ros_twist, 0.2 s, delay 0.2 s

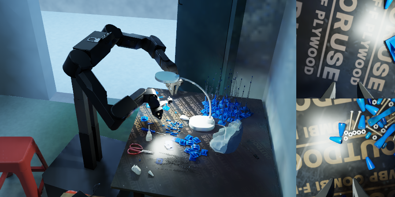R 426 -34 47, 26 16 -95, 50 -86 -1, 21. L 441 214 71, 22 -17 -96, -58 -81 1, 24. Camera 880 -1461 1204, -29 77 -56, 94 35 0

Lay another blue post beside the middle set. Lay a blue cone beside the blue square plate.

right_twist: {linear: {x: 0.053, y: -0.076, z: -0.012}, angular: {x: -0.02, y: 0.02, z: -0.13}}
right_gripper: {position: 0.022}
left_twist: {linear: {x: 0.039, y: -0.089, z: -0.015}, angular: {x: 0.00, y: 0.05, z: -0.06}}
left_gripper: {position: 0.025}
